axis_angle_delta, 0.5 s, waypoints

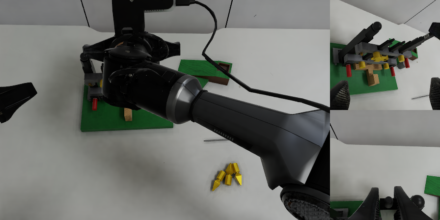R 405 48 235, 78 5 -62, 5 -100 -1, 12. L 274 237 250, 71 -55 -44, -16 -73 66, 68. Camera 11 -14 700, 47 0 -89, 1 -100 0

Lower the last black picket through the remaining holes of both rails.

right position: 0.1 0.0 -2.1; rotation: -0.47 0.57 0.67 0.5; gripper: 0.0
left rotation: 0.57 0.06 -0.82 0.1; gripper: 6.9
